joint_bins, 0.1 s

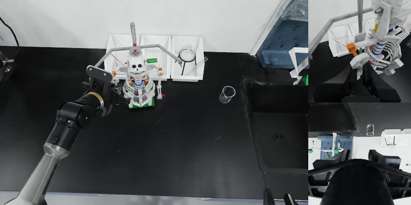R joints -10 34 -41 -2 43 1, 209 -332 267, 85 -16 -50, 17 99 -3, 33. L joints -16 112 -106 -7 36 8, 536 132 262, 77 -27 -57, -35 -94 -2, 8. Camera 170 -13 839, 47 2 -88, 4 -100 0

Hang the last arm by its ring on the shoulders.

128 128 128 128 128 128 88 128 129 126 129 129 127 0
